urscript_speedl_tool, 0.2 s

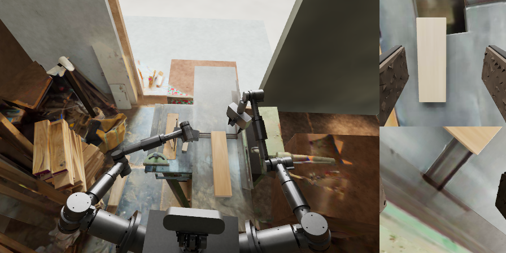R 298 1112 714, 0 100 0, -61 0 79, 78. L 2 1178 661, 6 97 25, 98 -1 -18, 52. Camera 1253, 1 84 54, 100 -1 0

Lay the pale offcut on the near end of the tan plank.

speedl(in_tool([0.000, 0.000, 0.000, 0.00, 0.00, 0.00]), a=5) # right
rq_move(1) # right
speedl(in_tool([-0.021, -0.013, 0.054, 0.00, 0.00, 0.00]), a=5) # left
rq_move(85) # left
